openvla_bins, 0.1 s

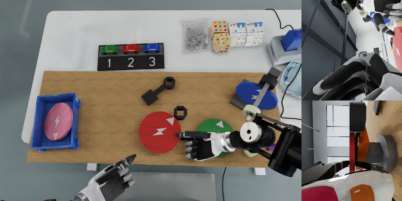R 79 113 778, -96 -24 14, 5 35 94, 9, tips -24 127 186, -25 161 192, -32 130 140, -50 131 138, -69 135 136. L -47 152 657, 72 -69 -7, 9 -1 100, 30, tips 25 122 190, 26 172 195, 33 132 139, 50 134 137, 68 137 135. Camera 875, -4 -35 -94

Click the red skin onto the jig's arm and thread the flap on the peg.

128 127 125 128 128 128 0 128 128 128 128 128 128 128 128 128 128 128 128 128 128 128 128 128 128 128 128 128 91 128 128 128 128 128 128 128 128 128 128 128 128 128 128 128
